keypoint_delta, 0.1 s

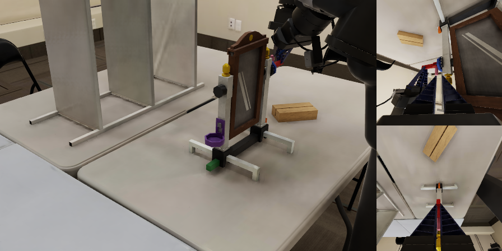R 283 396 1226, -14 98 -15, 76 1 -65, 9. L 254 352 1147, -26 76 60, -91 2 -42, 16. Camera 640, 0 45 89, 100 0 0

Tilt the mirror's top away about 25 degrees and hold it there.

R500500500507500494493500506 L484498473523511498515507493
